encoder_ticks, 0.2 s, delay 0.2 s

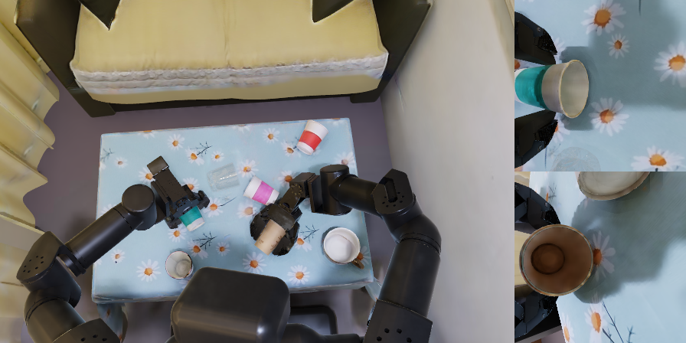R joints -72 -30 120 -69 154 29 -54, 290 -58 20, -51 45 -73, -67 -74 1, 61. L joints -48 42 -71 -91 145 10 75, 400 162 20, -4 -3 -100, 54 -84 0, 66. Camera 73 -36 1298, 33 -1 -94, -7 -100 -1
1223,1708,3413,1265,3795,2381,1431,61,1503,2529,1235,1018,3698,2163,2905,66

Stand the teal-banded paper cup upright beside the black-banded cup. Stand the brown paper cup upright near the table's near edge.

1157,1658,3429,1093,3697,2144,1442,55,1508,2617,1246,886,3652,2185,2863,59
